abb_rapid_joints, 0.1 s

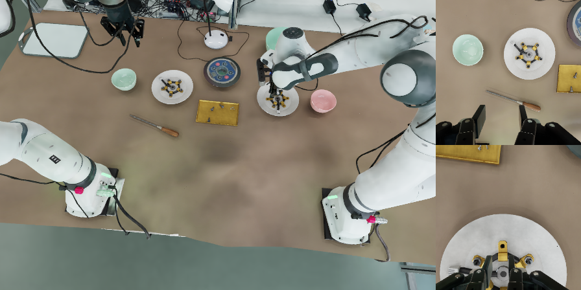R joints 16 24 17 -122 -11 144 -57, 480 -213 79, -1 0 -100, 99 14 0, 25. L joints -28 -18 4 -125 2 106 -26, 422 352 384, 0 0 -100, 2 -100 0, 46. Camera -230 -12 1044, 40 3 -92, 9 -100 1
T_ROB_R: MoveAbsJ [16.0,23.8,16.8,-121.9,-11.5,144.1,-56.6], vmax, fine, tool0;
T_ROB_R: g_MoveTo 25.2;
T_ROB_L: MoveAbsJ [-28.0,-18.4,3.6,-125.0,1.9,106.3,-25.6], vmax, fine, tool0;
T_ROB_L: g_MoveTo 46.1;

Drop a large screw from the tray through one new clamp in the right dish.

T_ROB_R: MoveAbsJ [16.2,23.6,16.7,-122.2,-11.4,144.8,-55.9], vmax, fine, tool0;
T_ROB_R: g_MoveTo 24.9;
T_ROB_L: g_MoveTo 45.4;
